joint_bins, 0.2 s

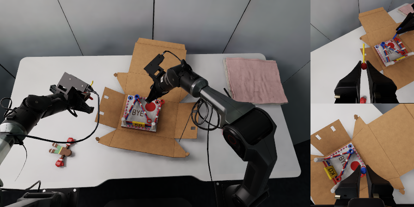R joints 32 118 -86 9 43 -23, 397 -35 116, 25 29 -92, 75 -66 0, 14. L joints -1 83 -43 -53 26 73, 350 219 178, 57 -36 -74, -54 -84 0, 13. Camera 6 3 859, 41 -5 -91, -4 -100 3

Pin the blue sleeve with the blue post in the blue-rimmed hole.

139 132 119 117 124 155 0 128 128 128 128 128 128 0
